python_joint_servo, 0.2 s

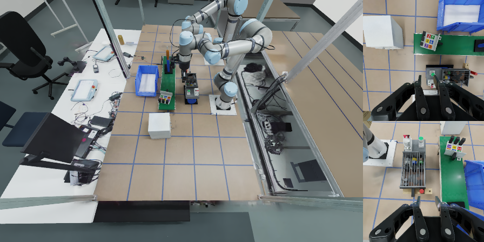R joints 113 -86 108 -120 -72 -68, 396 37 227, -2 34 -94, 100 5 0, 45. L joints -69 -77 -103 -90 90 18, 418 389 342, 0 0 -100, 5 -100 0, 38. Camera 461 1142 1032, -4 -49 -87, -100 0 5
right.servo_j([1.974, -1.500, 1.893, -2.095, -1.249, -1.189])
right.gripper.move(0.045)
left.servo_j([-1.201, -1.343, -1.790, -1.577, 1.569, 0.309])
left.gripper.move(0.038)

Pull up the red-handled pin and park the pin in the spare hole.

right.servo_j([2.019, -1.479, 1.948, -2.184, -1.256, -1.141])
